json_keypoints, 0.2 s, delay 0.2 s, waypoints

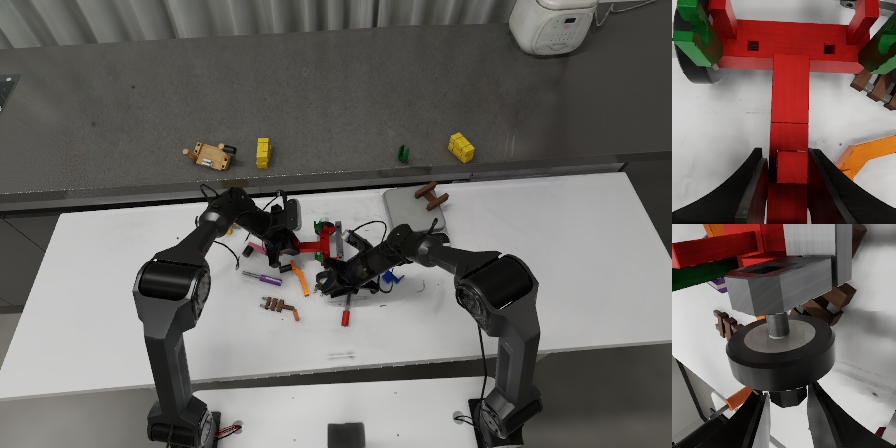R 276 22 53, -15 73 -67, -9 -69 -72, 20. L 393 106 54, 0 -50 -87, -100 0 0, 20. Camera -98 10 933, 53 -1 -85, -5 -100 -2
{"right": {"points": [293.8, -64.7, 133.2, 278.0, 36.3, 67.1, 274.3, 8.7, 38.1]}, "left": {"points": [392.9, 166.3, 158.0, 373.3, 106.1, 54.1, 413.1, 106.3, 54.1]}}

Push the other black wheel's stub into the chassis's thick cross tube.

{"right": {"points": [300.2, -64.1, 134.4, 285.1, 29.1, 59.7, 283.2, 15.2, 45.5]}, "left": {"points": [393.2, 163.2, 158.3, 382.7, 103.7, 54.1, 402.7, 103.5, 54.1]}}
